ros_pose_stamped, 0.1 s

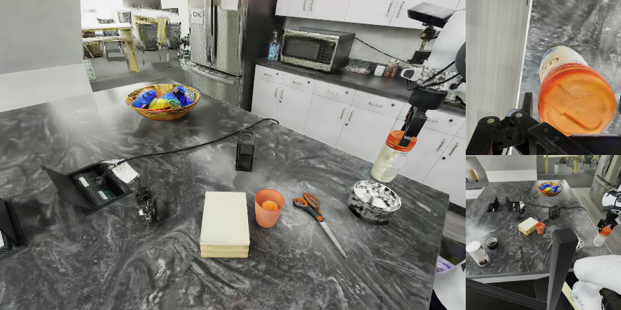R 260 -237 156, 0 0 -100, 0 100 0, 88. Camera 387 567 496, 43 -70 -57, -84 -55 4
pose: {position: {x: 0.2600, y: -0.2372, z: 0.1559}, orientation: {x: 0.000, y: 1.000, z: 0.000, w: 0.001}}
gripper: {position: 0.0876}

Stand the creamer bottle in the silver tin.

pose: {position: {x: 0.2597, y: -0.2382, z: 0.1529}, orientation: {x: 0.001, y: 1.000, z: -0.001, w: 0.001}}
gripper: {position: 0.0476}
